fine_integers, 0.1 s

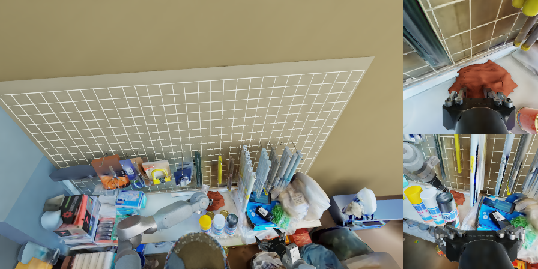R 306 -323 198, 79 23 -56, 29 -96 1, 104. L 588 -66 30, 46 -18 -87, -41 -91 -3, 41. Camera -55 -17 1283, 70 -3 -71, -8 -100 -3
30604,-32264,19836,-26427,-3933,-14015,10360,58844,-6626,2959,28989,-6439,7674,4115

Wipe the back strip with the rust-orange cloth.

30604,-32264,19836,-26427,-3933,-14015,10360,58655,-8859,2972,28874,-6968,7570,0
